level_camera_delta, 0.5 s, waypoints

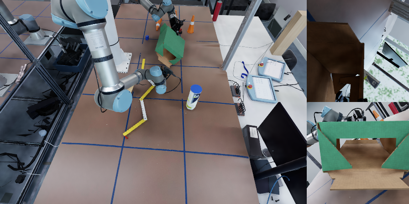R 65 927 1007, 3 21 98, 79 59 -15, 0. L 219 834 1351, 16 27 -95, 63 -77 -11, 4. Camera 995, 0 82 57, 100 0 0

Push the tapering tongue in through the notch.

R497502506500500500500 L500500500500500500496
